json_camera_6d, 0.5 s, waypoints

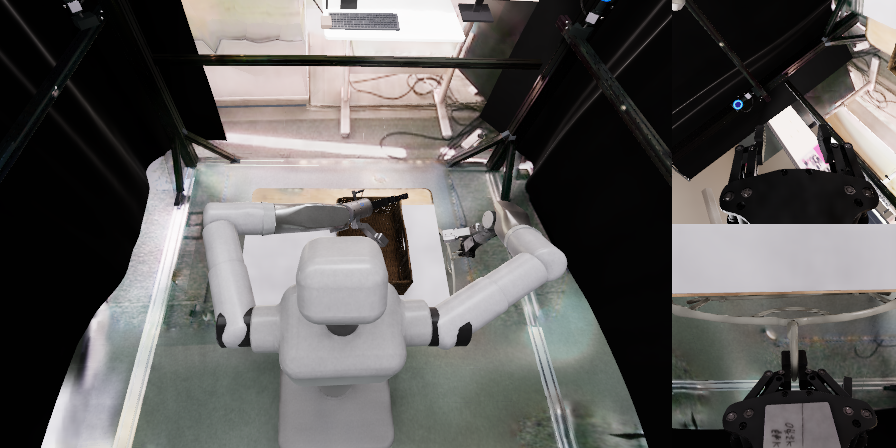R 486 110 1356, -18 48 86, -2 -87 49, 6. L 206 -85 1157, 81 -25 53, -52 11 85, 50. Camera 1276, 2 -49 -87
{"right": {"position": [0.486, 0.110, 1.356], "rotation": [-0.984, -0.069, -0.166, -0.020, -0.874, 0.485], "gripper": 0.006}, "left": {"position": [0.206, -0.085, 1.157], "rotation": [0.267, 0.963, 0.037, -0.516, 0.111, 0.849], "gripper": 0.050}}

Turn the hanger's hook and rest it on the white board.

{"right": {"position": [0.481, 0.113, 1.363], "rotation": [-0.983, -0.080, -0.168, -0.013, -0.872, 0.489], "gripper": 0.000}, "left": {"position": [0.206, -0.085, 1.157], "rotation": [0.267, 0.963, 0.037, -0.516, 0.111, 0.849], "gripper": 0.050}}
